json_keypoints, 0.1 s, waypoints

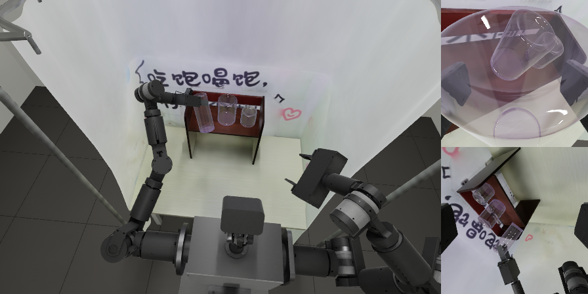R 238 -180 601, 61 26 -75, -77 44 -47, 86. L 616 195 480, 53 -60 -60, -43 -80 42, 65. Camera -183 49 1310, 56 3 -83, 9 -100 2
{"right": {"points": [164.9, -211.9, 690.5, 278.5, -203.8, 625.3, 197.3, -156.9, 575.9]}, "left": {"points": [552.6, 267.0, 552.4, 597.4, 161.0, 498.1, 633.8, 228.9, 462.1]}}

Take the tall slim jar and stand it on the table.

{"right": {"points": [222.9, -126.5, 691.5, 331.1, -113.0, 618.6, 248.1, -57.7, 582.6]}, "left": {"points": [515.1, 261.1, 577.7, 554.9, 151.3, 528.9, 558.6, 208.0, 471.3]}}
